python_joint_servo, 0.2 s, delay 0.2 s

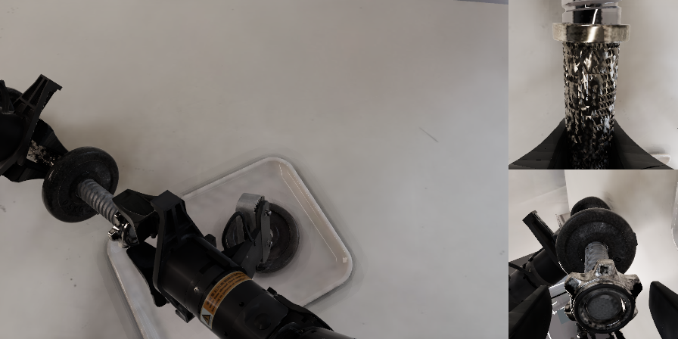R joints 48 114 -52 0 -43 103, 299 130 120, 54 79 -28, -36 -8 -93, 68. L joints 6 112 -73 -35 53 -29, 396 262 63, 16 -41 -90, 82 -45 35, 23. Camera 92 -18 647, 48 5 -88, 11 -99 0
right.servo_j([0.836, 1.985, -0.913, 0.000, -0.749, 1.804])
right.gripper.move(0.068)
left.servo_j([0.103, 1.955, -1.269, -0.606, 0.927, -0.511])
left.gripper.move(0.023)

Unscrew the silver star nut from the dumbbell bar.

right.servo_j([0.833, 1.987, -0.905, -0.012, -0.764, 1.788])
right.gripper.move(0.065)
left.gripper.move(0.000)
